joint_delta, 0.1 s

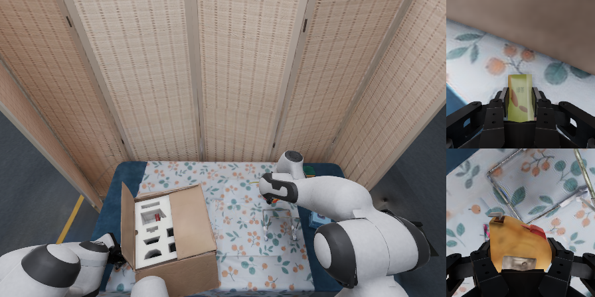R joints -4 8 10 -132 4 143 82, 531 -179 157, 5 7 -100, -84 55 0, 63. L joints 106 23 -51 -152 -24 156 85, 286 503 25, 29 -37 -88, -78 -63 1, 29. Camera -50 63 1132, 68 0 -74, 2 -100 1

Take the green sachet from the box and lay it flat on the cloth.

R500500500500500500500487 L515492486490490495508495
